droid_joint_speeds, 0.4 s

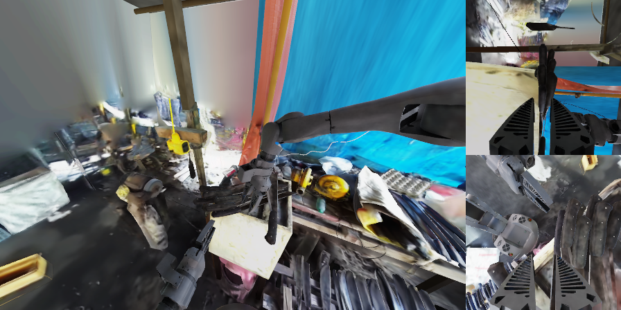R joints 59 -41 -118 -109 39 -27 58, 458 -40 76, -10 25 -96, 90 44 2, 46. L joints 106 13 5 -123 -91 7 -20, 395 112 21, 94 -33 -7, 7 -2 100, 36. Base. Camera 57 24 563, 87 0 -50, 0 -100 0

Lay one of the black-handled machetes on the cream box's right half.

[-0.02, 0.05, 0.05, -0.01, 0.12, -0.19, -0.08, 0.61, -0.09, -0.03, 0.05, 0.06, 0.03, -0.01, 0.03, 0.70, 0.000, 0.000, 0.000]
